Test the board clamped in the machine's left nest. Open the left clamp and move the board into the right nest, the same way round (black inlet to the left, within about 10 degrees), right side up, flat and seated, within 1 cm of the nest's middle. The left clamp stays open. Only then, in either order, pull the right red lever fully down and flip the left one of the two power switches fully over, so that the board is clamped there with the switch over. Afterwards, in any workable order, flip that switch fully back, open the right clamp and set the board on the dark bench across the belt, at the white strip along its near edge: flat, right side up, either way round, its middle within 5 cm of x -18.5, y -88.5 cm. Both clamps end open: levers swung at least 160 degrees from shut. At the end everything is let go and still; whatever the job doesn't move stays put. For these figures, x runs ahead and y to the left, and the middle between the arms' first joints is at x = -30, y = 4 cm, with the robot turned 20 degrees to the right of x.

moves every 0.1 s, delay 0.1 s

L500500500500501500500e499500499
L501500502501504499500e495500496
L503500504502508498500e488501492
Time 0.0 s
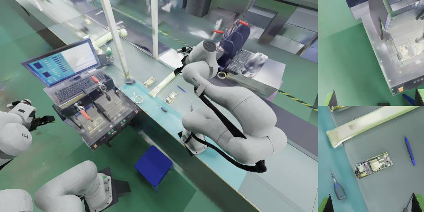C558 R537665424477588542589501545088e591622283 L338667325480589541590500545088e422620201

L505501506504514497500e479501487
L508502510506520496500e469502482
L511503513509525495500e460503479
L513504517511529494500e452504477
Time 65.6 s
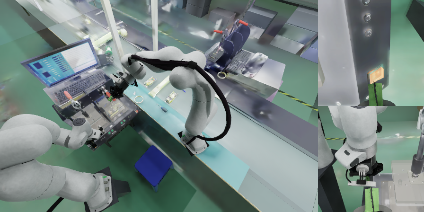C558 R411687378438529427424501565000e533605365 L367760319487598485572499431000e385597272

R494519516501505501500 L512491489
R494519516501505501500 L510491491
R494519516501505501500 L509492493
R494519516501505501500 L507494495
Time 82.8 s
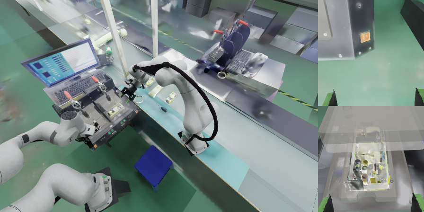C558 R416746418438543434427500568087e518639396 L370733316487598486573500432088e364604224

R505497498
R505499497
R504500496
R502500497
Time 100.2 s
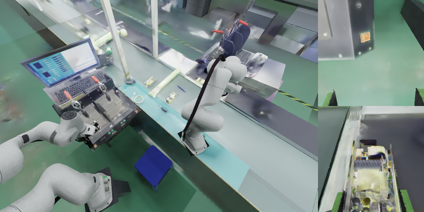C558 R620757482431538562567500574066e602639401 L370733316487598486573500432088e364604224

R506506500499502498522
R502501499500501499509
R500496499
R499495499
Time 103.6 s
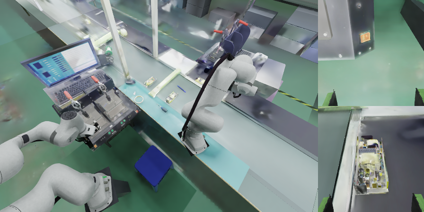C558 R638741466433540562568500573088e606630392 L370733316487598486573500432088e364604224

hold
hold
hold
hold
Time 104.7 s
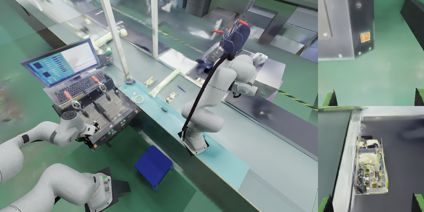C558 R638741466433540562568500573088e606630392 L370733316487598486573500432088e364604224

hold
R500502500
R500502500
done
